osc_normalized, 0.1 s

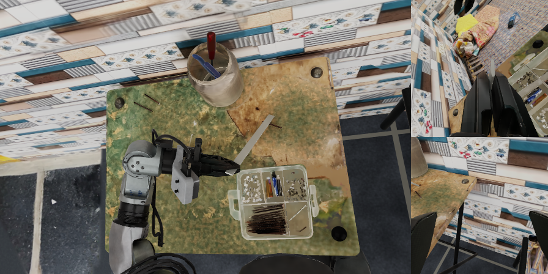R 243 -274 192, 87 40 -28, 40 -92 -6, 82. L 249 101 250, -12 -93 -34, -72 32 -62, 2. Camera 147 -5 870, 25 24 -94, -2 -97 -25

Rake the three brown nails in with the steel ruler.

[0.000, 0.000, 0.000, 0.000, 0.000, 0.000, -1.00, 0.000, -0.003, -0.001, -0.008, 0.003, -0.002, 1.00]
